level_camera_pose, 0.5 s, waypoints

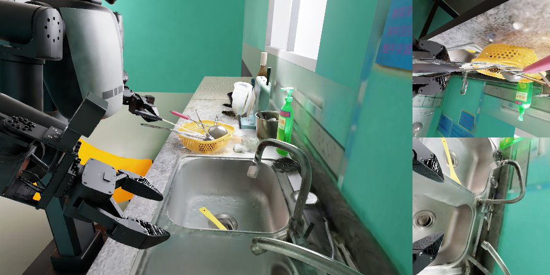R -66 294 342, 77 59 23, 27 2 -96, 92. L -218 327 1014, 73 24 -65, 30 -95 0, 15. Camera 625, 0 38 92, 100 0 0
R484573335577559523527502404092 L445582504573524435530405500015

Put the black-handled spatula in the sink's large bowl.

L421557521543534416535408481000
